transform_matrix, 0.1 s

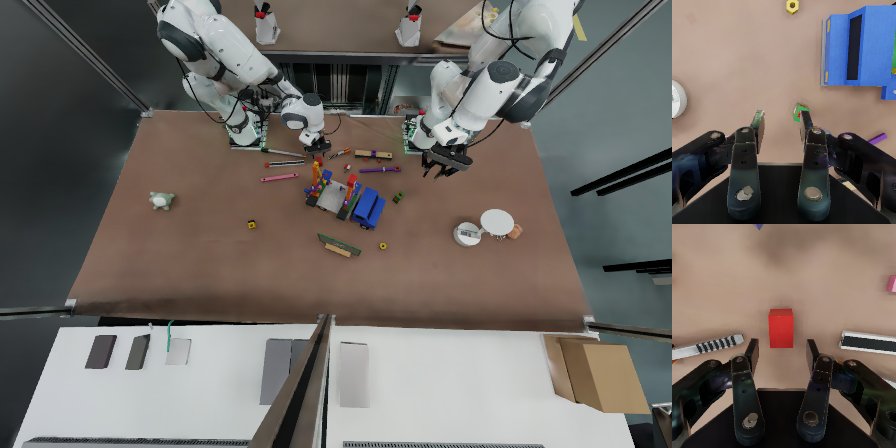R 155 -86 65, 1 -1 -100, 23 -97 1, 50. L 452 368 365, 19 -8 -98, -42 -91 0, 32. Camera 877 25 1053, -31 0 -95, -2 100 0
right matrix: 0.973 0.231 0.012 0.155 0.231 -0.973 -0.007 -0.086 0.010 0.010 -1.000 0.065; gripper: 0.050
left matrix: 0.889 -0.418 0.187 0.452 -0.410 -0.909 -0.081 0.368 0.204 -0.004 -0.979 0.365; gripper: 0.032

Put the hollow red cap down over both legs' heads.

right matrix: 0.973 0.231 0.005 0.155 0.231 -0.973 -0.004 -0.084 0.003 0.005 -1.000 0.049; gripper: 0.049
